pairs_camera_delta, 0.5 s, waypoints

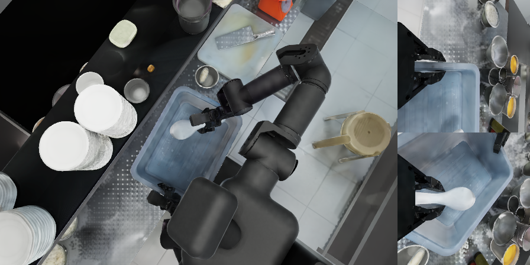R 0 -37 1147, -43 18 88, -26 -96 8, 45. L -191 271 1116, -51 -17 84, 48 -87 12, 30. Camera 1260, 0 -14 -99

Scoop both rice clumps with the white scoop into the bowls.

R: position x=-27 y=+53 z=+76 rotation rx=-1.7 ry=-3.8 rz=+0.6 grip=-45 | L: position x=+0 y=+0 z=+0 grip=-30
